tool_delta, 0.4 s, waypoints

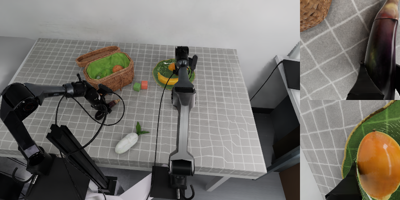R 172 852 826, 8 90 42, -25 43 -87, 74. L -240 873 541, 12 98 15, 82 -2 -57, 38. Camera 897, 0 82 57, 100 0 0

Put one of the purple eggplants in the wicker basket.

R500501500500499500499 L500500498501500500462
